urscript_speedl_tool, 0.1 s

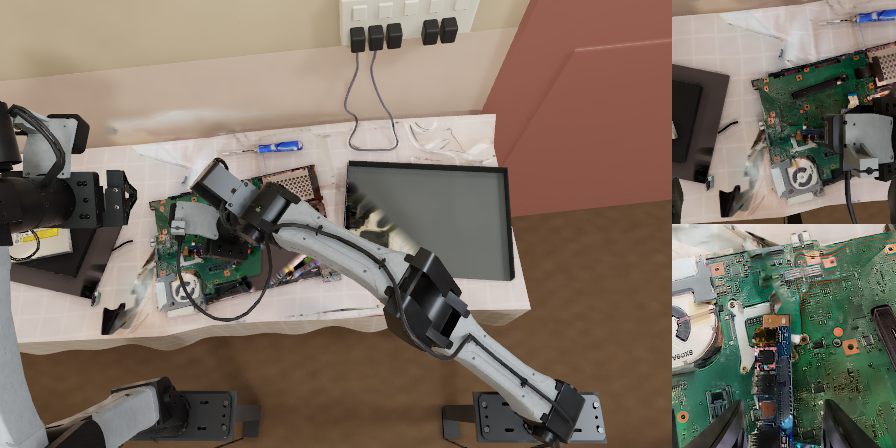R -247 821 283, -60 80 2, -1 -4 100, 38. L -339 578 265, 2 88 47, 100 -2 -1, 98. Camera 889, -3 93 36, 100 3 0

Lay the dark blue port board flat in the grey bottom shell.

speedl(in_tool([0.000, 0.000, 0.000, 0.00, 0.00, 0.00]), a=5) # right
rq_move(156) # right
speedl(in_tool([0.000, 0.000, 0.000, 0.00, 0.00, 0.00]), a=5) # left
rq_move(0) # left
